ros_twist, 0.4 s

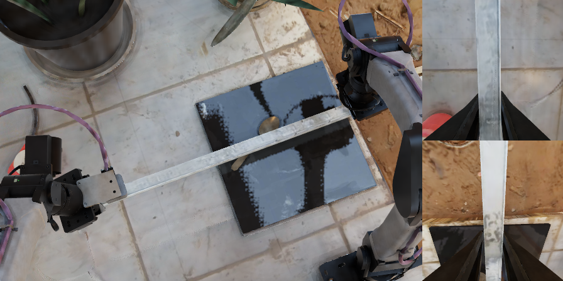R 303 -410 64, -9 -16 -98, -100 -1 9, 29. L 298 153 70, -5 -33 -94, -100 -2 6, 26. Camera 94 -8 1103, 23 -9 -97, -35 -94 0

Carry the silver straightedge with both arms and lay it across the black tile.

right_twist: {linear: {x: -0.096, y: 0.106, z: 0.003}, angular: {x: 0.00, y: -0.01, z: 0.00}}
right_gripper: {position: 0.000}
left_twist: {linear: {x: -0.092, y: 0.106, z: -0.003}, angular: {x: 0.00, y: -0.01, z: 0.00}}
left_gripper: {position: 0.000}
